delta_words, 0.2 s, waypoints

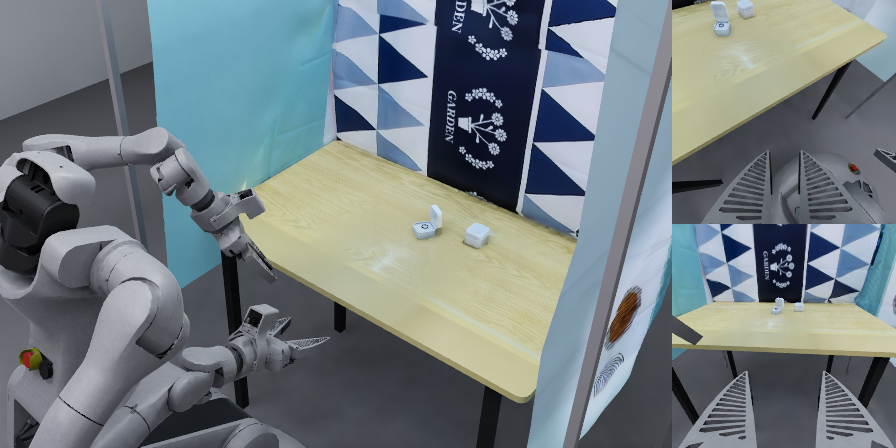R -65 1148 1272, 54 39 75, 81 0 -59, 91. L -154 1121 1447, 51 85 10, 25 -4 -97, 36. Base. Camera 1239, 0 56 83, 100 0 0

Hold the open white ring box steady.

R left 5 down 8 away 7 tipaway 0 close 1 L right 15 down 3 near 15 cw 1 tipleft 3 close 7 B500500500
